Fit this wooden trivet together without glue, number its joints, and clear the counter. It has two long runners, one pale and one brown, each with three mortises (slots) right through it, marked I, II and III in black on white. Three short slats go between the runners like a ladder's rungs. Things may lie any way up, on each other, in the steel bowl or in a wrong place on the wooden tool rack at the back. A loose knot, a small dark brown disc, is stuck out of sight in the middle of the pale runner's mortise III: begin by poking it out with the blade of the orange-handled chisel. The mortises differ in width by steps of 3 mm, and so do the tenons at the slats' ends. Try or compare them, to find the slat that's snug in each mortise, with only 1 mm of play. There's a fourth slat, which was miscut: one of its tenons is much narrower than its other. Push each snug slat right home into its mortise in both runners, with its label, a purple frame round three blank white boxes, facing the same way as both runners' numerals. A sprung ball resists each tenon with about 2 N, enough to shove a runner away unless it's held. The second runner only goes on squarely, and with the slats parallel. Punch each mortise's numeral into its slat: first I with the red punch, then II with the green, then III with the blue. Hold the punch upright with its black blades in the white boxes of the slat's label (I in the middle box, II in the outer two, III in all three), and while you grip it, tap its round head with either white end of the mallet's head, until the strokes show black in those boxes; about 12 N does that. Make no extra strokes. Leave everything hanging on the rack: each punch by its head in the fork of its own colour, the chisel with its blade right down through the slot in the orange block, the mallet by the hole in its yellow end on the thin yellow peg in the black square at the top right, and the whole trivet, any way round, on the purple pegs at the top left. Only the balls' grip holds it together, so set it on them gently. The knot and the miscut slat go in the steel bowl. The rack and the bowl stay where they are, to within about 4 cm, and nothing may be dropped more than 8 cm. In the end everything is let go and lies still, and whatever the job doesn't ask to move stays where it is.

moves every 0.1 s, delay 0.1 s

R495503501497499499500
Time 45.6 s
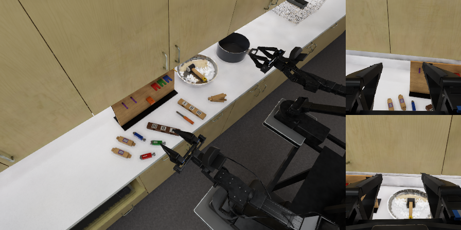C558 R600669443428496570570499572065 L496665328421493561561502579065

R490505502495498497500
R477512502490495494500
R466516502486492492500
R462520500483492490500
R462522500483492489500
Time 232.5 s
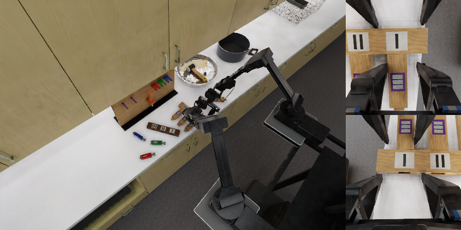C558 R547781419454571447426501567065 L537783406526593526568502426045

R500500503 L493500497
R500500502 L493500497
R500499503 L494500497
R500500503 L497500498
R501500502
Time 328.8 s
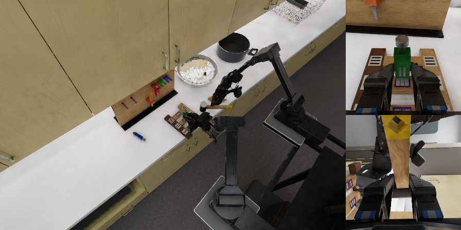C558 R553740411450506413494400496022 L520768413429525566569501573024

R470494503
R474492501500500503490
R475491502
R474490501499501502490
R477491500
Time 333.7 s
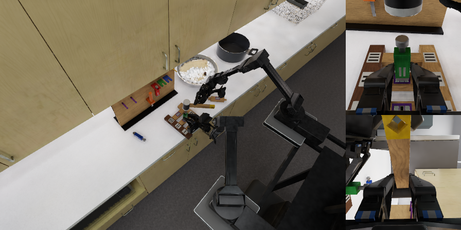C558 R533739412448502415500400498022 L521771413430525567569502572024

R501514499 L500502500
R501512498
R501509498
R502507498
R502507498
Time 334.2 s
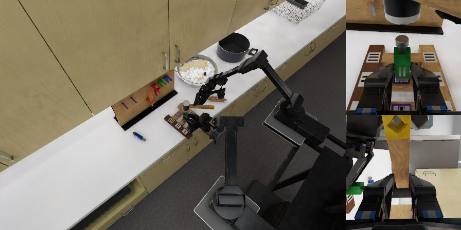C558 R532741412448502415500400498022 L521771413430525567570501572024

R502507498
R502505498
R501504499
R501502500
hold
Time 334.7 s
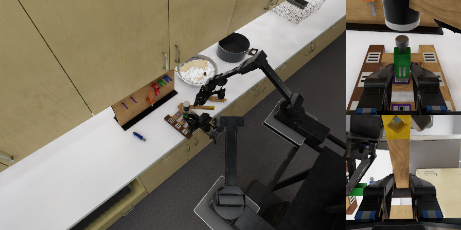C558 R533743412448502414499400499022 L521771413430525567570501572024

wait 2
R499504501
R499508501
R499509501
R498509500
R498508501
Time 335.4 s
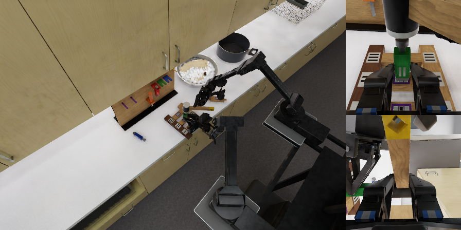C558 R533745412448502414498400499022 L521771413430525567570501572024

R499509500500499499490
R500510499
R501510498501499498490
R503511497
R504513497501500497490
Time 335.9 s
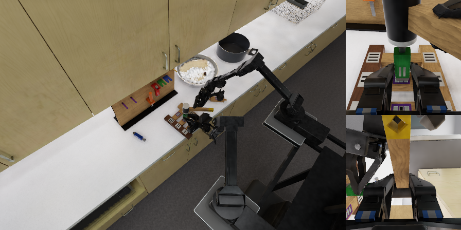C558 R533748412449502414499400499022 L521771413430525567569501572024

R505516496501499496490
R506519495501499494490
R507522495501499493490
R508524494501499493490
R509527493501499492490
R510530493501499491490
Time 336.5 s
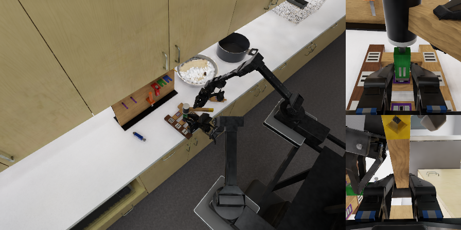C558 R533748412449502414500400498022 L521771413430525567570501572024

R511533493501499490490
R511536492501498489490
R500500500500500500490
R500500500 L500500500
R501502499
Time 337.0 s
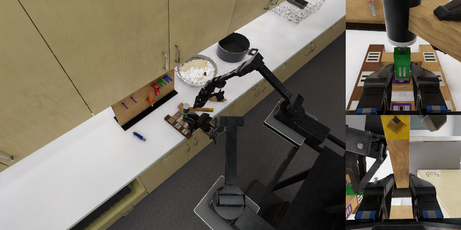C558 R533748412449502414500400498022 L521771413430525567570501572024

R502504498
R502495499
R502488499
R501480499 L500498500
R501476500 L500496500
R500476500 L500496500
R500476500 L499490500
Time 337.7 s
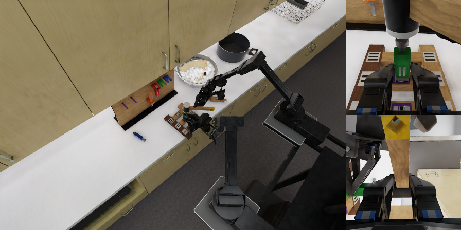C558 R533744412449502414499400498022 L521771413430525567570501572024

R500475500 L499484500
R500479500 L500481501
R500483500 L500478503
R500489500 L500480505
R500491500 L500484505
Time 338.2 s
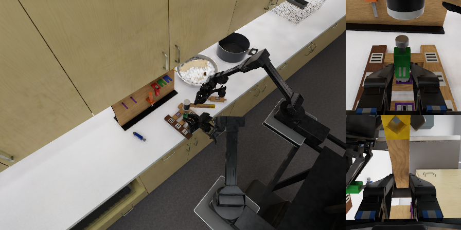C558 R533738412449503414499400498022 L521769412430527566569503572024

R500493500 L500488505
R500493500 L500488504
R500493500 L500488505
R500493500 L500488505
R500495499 L500490504
R500497500 L500494502
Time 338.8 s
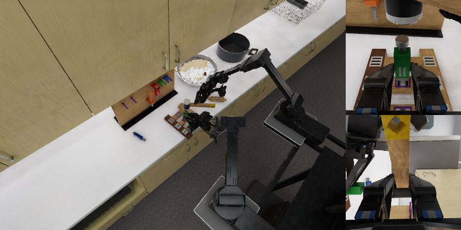C558 R533737412449503414499400498022 L521767412430526567569502572024

L500497501
hold
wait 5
R510501505501500500490
R520502508
R531502513502500499490
